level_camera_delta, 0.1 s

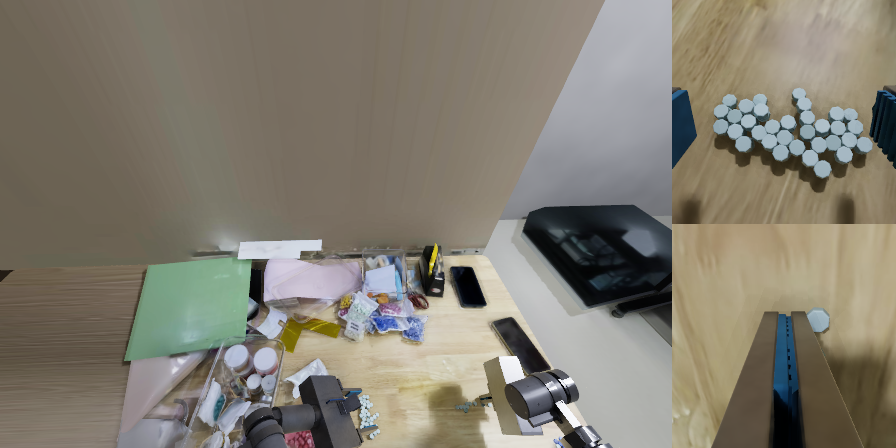R 384 829 265, -1 97 24, 1 24 -97, 0. L 64 790 229, 66 70 27, 38 0 -93, 74. Base. Camera 843, 0 66 75, 100 0 0

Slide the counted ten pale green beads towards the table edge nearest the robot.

R500496496500500500500 L500500500500500500500 B500500500
